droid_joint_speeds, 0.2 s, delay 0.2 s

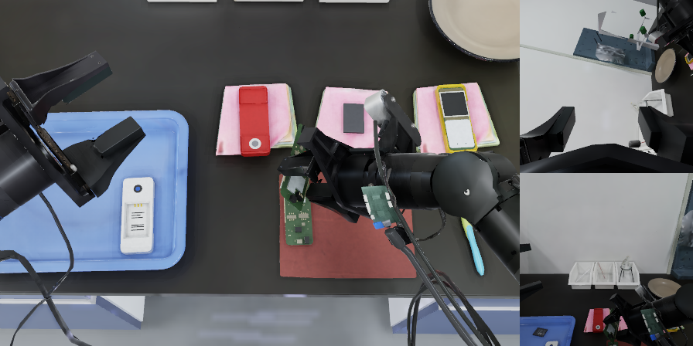R joints 28 76 -58 40 46 35, 252 -50 223, 29 66 -70, 34 61 72, 41. L joints 4 54 -54 -86 53 -21, 248 133 419, 65 -76 -1, -18 -14 -97, 71. Camera 5 -2 854, 38 1 -93, 0 -100 -1

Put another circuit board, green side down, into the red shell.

[-0.09, -0.09, -0.11, 0.48, 0.15, -0.13, 1.00, -0.38, 0.28, -0.24, 0.06, 0.01, -0.05, 0.14]
